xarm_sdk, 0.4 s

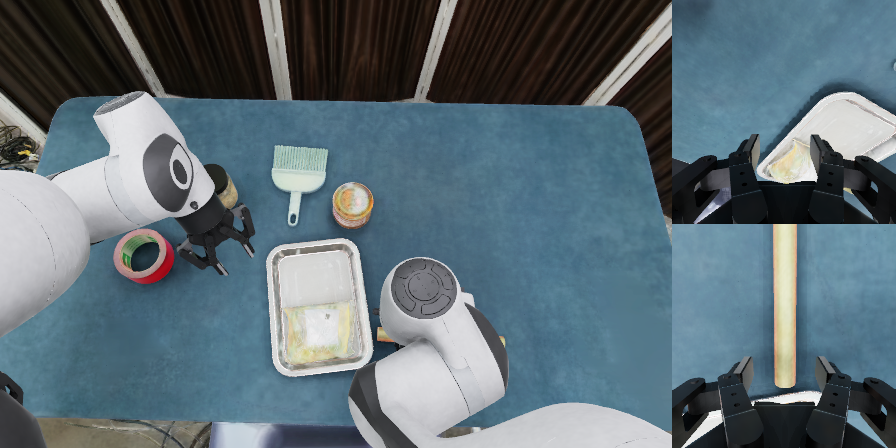R 336 -120 79, 0 -9 -100, -100 1 0, 56. L 440 191 104, -36 -32 -88, 66 -75 1, 46. Camera 230 -2 849, 36 2 -93, 7 -100 1
right.set_servo_cartesian([335.6, -120.2, 78.7, 179.8, -5.1, -90.4])
right.set_gripper_position(559)
left.set_servo_cartesian([440.0, 191.1, 103.6, 179.4, 28.7, 40.8])
left.set_gripper_position(462)

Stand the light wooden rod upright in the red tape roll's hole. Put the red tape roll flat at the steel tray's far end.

right.set_servo_cartesian([335.6, -120.1, 78.7, 179.9, -5.1, -90.4])
right.set_gripper_position(561)
left.set_servo_cartesian([485.5, 333.2, 98.1, 180.5, 41.2, 70.0])
left.set_gripper_position(461)
